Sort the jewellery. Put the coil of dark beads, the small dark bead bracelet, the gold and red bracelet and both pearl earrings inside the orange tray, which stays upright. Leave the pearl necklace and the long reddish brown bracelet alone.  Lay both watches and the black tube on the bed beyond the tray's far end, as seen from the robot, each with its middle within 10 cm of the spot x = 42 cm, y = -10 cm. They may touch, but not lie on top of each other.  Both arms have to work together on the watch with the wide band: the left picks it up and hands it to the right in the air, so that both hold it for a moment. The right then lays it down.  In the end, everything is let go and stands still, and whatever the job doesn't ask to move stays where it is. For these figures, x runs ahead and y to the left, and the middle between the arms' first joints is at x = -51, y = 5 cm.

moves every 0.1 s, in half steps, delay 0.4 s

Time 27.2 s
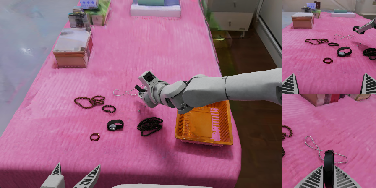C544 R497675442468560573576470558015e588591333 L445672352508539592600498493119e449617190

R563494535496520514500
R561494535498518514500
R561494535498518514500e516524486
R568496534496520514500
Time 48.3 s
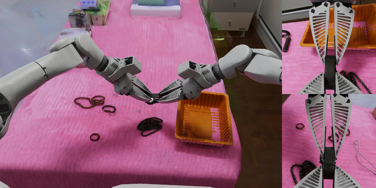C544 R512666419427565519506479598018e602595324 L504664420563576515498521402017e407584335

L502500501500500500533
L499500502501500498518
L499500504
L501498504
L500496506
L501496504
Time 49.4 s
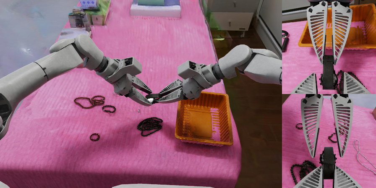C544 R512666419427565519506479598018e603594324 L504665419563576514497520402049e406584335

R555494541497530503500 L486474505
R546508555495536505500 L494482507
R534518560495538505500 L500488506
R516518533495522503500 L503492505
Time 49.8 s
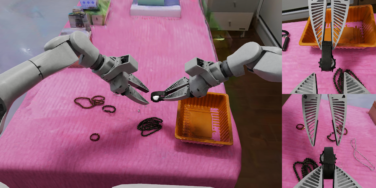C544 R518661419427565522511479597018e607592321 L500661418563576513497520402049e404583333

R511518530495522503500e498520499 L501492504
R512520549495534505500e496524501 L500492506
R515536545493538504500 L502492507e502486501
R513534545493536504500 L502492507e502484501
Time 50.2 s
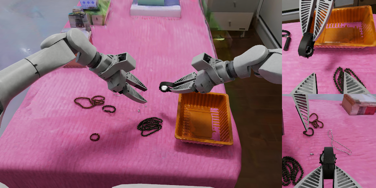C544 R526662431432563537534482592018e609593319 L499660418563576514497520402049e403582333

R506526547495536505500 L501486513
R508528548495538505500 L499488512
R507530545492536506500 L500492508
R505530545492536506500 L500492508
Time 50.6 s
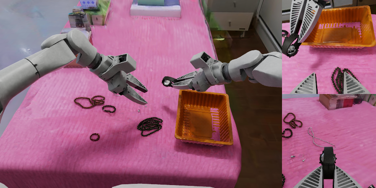C544 R530665442441562552556485582018e608596319 L499660417563577513497519402049e404581333

R510530550495538505500 L500494506
R508532550495536505500e450538524 L502494507
R508536550493536504500e439542528 L502494507
R508548548491536504500 L502494507
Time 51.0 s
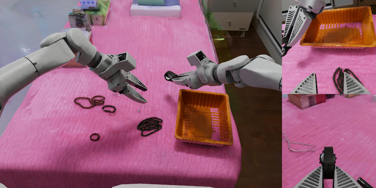C544 R532669453455562565577490563018e603599322 L499659418563576513497520402049e404580333

R503546544493530504500 L502494507
R499538543495526505500 L502494507
R498526524497516503500 L501496504
R495524519499512502500 L501496504e504488501
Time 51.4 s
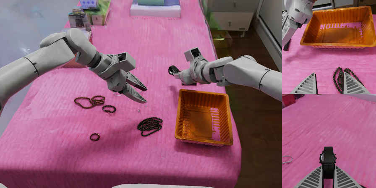C544 R536673466472562573592495539018e593605328 L499659418563576513497520402049e403580333

R502528523498514501500 Le504488501
R496522515498510501500 L498490508
R492522508499506502500 L499494504
R497524505499506504500 L499498504
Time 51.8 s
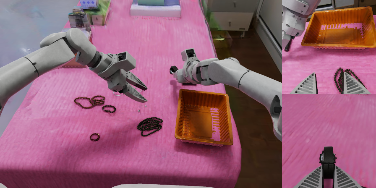C544 R537679474483564575597498524018e580610332 L499659418563576514497520402049e403580333

R497524503497506503500
R496514501
R492512498
R496514499
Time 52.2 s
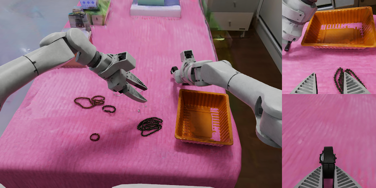C544 R538683477488564576599498517018e572612333 L499659419563576514497520402049e404578333

R496514499
R497514497
R499512498
R501512498
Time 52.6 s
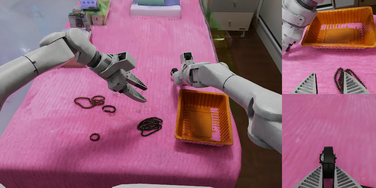C544 R538686478489564576599499514018e568613333 L499659419563576514497520402049e404578333

R501514498
R499512498
R499508498
R499506498 Le502490501
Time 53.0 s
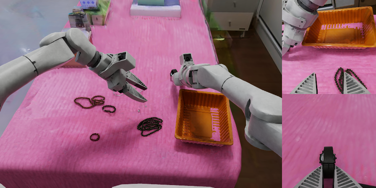C544 R537687478489564576599500514018e566614333 L499659419563576514497520402049e404578333

R501504498 Le502490501
R501504498 L499494502
R501504498 L500496500
R501504498
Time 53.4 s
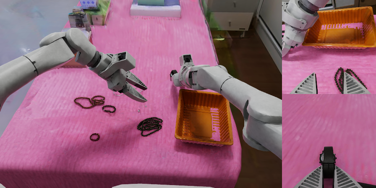C544 R537688478489564576599500514018e565615333 L499659419563576514497520402049e404578333

R501504498
hold
hold
hold
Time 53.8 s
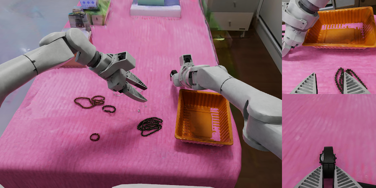C544 R537688478489564576599500514018e565615333 L499659419564576514498521402049e404577333

R500502500501500498520 L500500500500500500540
R500502500500500500520 L500500500500500500540
R500500500500500500512 L500500500500500500523
L500500500500500500507
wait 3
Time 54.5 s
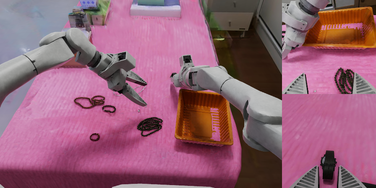C544 R537689478489564576599500515035e565615333 L499659419564576514497521402087e404577333

hold
R498488499 L500508494497494503500
R500478500 L499516487495490505500
R502462501 L499526481492482508500
R504450501 L498532477487474511500
R519442492 L496532474484470512500
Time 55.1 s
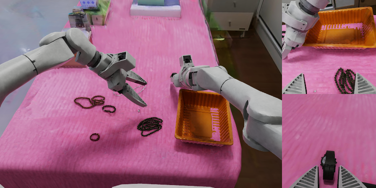C544 R537689477489564576599499515035e566614333 L499659419563576515498520402091e404577333

R533440484 L498528477486470513500
R550450474 L501524480488472513500
R560460468498502501500 L501524482489476512500
R553472472e555492481 L500522484489482510500
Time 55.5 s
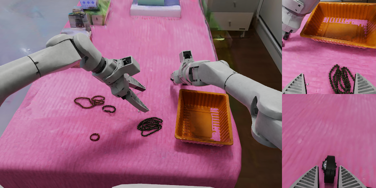C544 R537682477489565576599499515035e572611333 L499664415556581518513513402091e403576332

R555474473e551498478 L501524482490482508500
R560490462496502499500 L502526484490480508500
R563492463 L500530484489480510500
R559486466 L502532484489482510500
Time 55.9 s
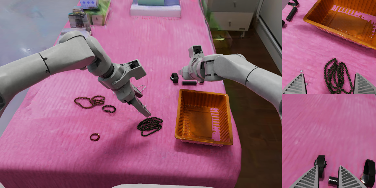C544 R546673471489565575599500515035e586608330 L499668412545587521531507405091e406576334

R563484465498502501500 L502536484490482508500
R560486466 L504534485490484508500e529504516
R559482466498502499500 L503532488493492504500e522488510
R559482464 L504512509
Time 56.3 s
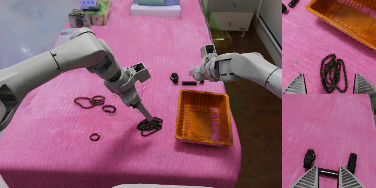C544 R556670464490566574599499514035e597607325 L499672410537590522544504410091e410578337

R556480467498502501500e533500469 L505506512
R557482465e531500469 L503508505
R561498456494500498500 L501506504e510474503
R560496462 L499504502e510466503
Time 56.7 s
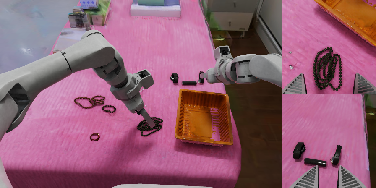C544 R568669457491568573599499513035e606605318 L500678407532593519551500414091e415579340

R558484468 L501482519
R561482464500502500500 L499490512
R553482472
R543484476498502499500 Le508476500
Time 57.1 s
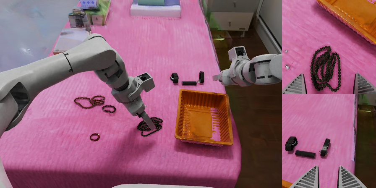C544 R578666450491569572599499513035e613604312 L500681406532593518551499414091e416578340

R539484477 Le510470501
R536484480 L502484515
R521488489 L501490511
R517490492 L499500504
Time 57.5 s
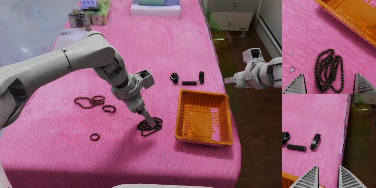C544 R589664443492570571599499512035e619602305 L500679408532593520551501414091e416575340

R517490490e504506491 Le510482501
R519490490e504506491 Le510478501
R514508485 L503486513
R511504488 L502492509
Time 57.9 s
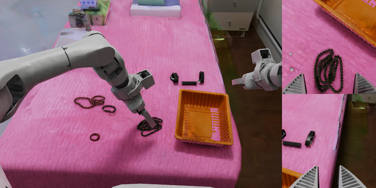C544 R595663439492571570599499512035e622601301 L500679408532593520551501414091e417571340

R510498492
R510496494
R510496494 Le510484501
R510496494 Le512482501
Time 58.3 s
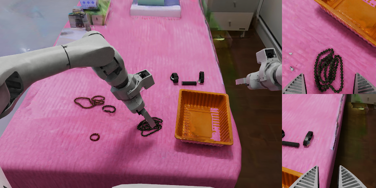C544 R598661438492570571599499512035e623601299 L500679408532593520551501414091e418568339

R507496496 L506490508
R503496497 L503494505
hold
hold
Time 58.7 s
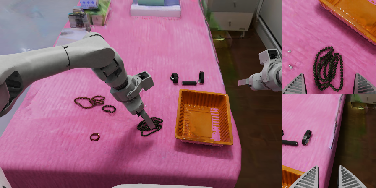C544 R600661436492570571599499512035e623601297 L499680407532593519551500414091e419567339

hold
hold
hold
hold
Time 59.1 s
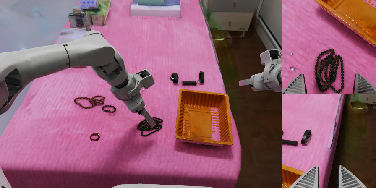C544 R601661436492570571599499512035e624601297 L500679408532593520551501414091e419566339

hold
L502506501
L504512501
L505520503
L505526505
L507532506
L509534504
L508536502
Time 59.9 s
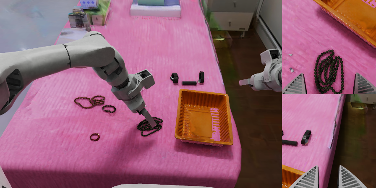C544 R601661436492570571599499512035e624601297 L501680408533592520551500414091e420567340

L508534502
L507532504
L507528504
L504518501
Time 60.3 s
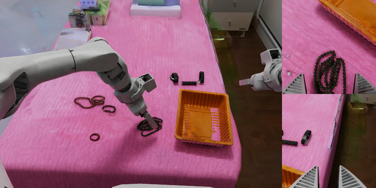C544 R601661436492570571599499512035e624601297 L502685410533592520551501414091e422569341

L502516501
L502518501
L502514499
L500512500
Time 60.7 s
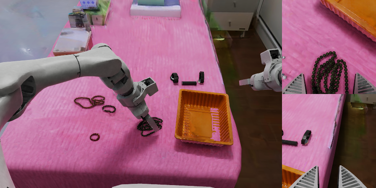C544 R601661436492570571599499512035e624601297 L504690411533592520552501414091e424572342

L499514502
L500512500
L501510498
L498510499
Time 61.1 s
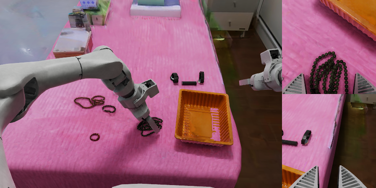C544 R601661436492570571599499512035e624601297 L505692411533592520551500414091e425573343

L498510501
L498508499
L499508498
L498508499
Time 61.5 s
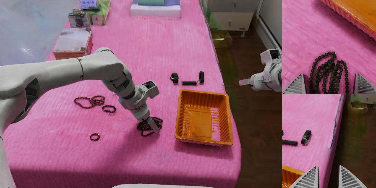C544 R601661436492570571599499512035e624601297 L505694411533592520551500414091e426574343

L498508499
L498508499
L499506498
L498506499
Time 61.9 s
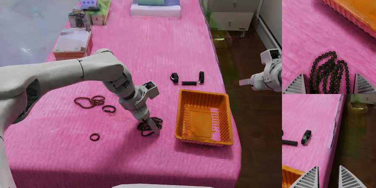C544 R601661436492570571599499512035e624601297 L505695411533592520551500414091e426575343

L498504499
L498504499
L498504499
L498504499
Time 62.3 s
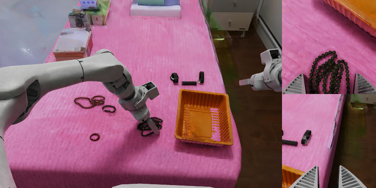C544 R601661436492570571599499512035e624601297 L505695411533592520551500414091e426575343

L498504499
L498504499
L498504499
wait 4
L498504499
L498506499
L498508499
L498508499
L498508499
L498508499
L498508499
L498508499
L498508499
L498508499
L498508499
L499508498
L499508498
L498508499
L498508499
L499508498
L499508498
L498504499499500502495
L498502499499500502495
L499498498499500502493
L499498496499500502493
L497500495500500500493
L499500498500500500493
L498500499500500500493
L499500498500500500493
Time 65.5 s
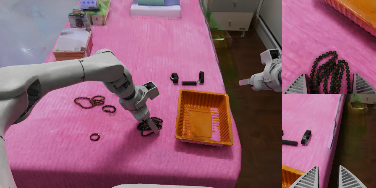C544 R601661436492570571599499512035e624601297 L505695411532593520551501414083e426575343

L499500498500500500493
L499500498499500502493
L499500498499500502495
L499500498498500499507
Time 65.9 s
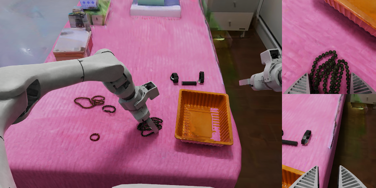C544 R601661436492570571599499512035e624601297 L505695411532593520551501414074e426575343

hold
hold
hold
hold
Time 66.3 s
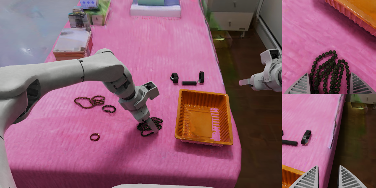C544 R601661436492570571599499512035e624601297 L505695411532593520551501414072e426575343

L498488499
L498478499
L500460500
L505448497
L507432498
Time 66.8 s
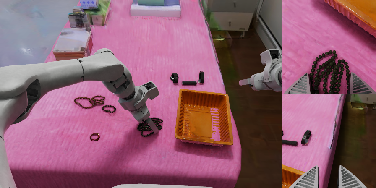C544 R601661436492570571599499512035e624601297 L504695411532593519551500414072e426574343

L509424496
L530418495
L550416492
L562440493
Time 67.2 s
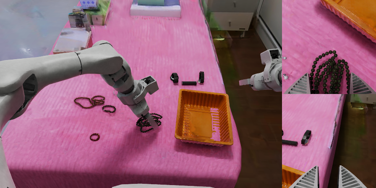C544 R601661436492570571599499512035e624601297 L504687411532593519552500414072e426570342

L568466493
L567480489
L569488487
L571494488
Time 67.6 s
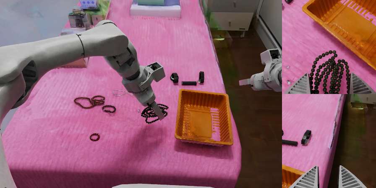C544 R601661436492570571599499512035e624601297 L511672410532593519552500414073e429563342

L570500485e564488500
L570504483e569488497
L578494495
L568496493
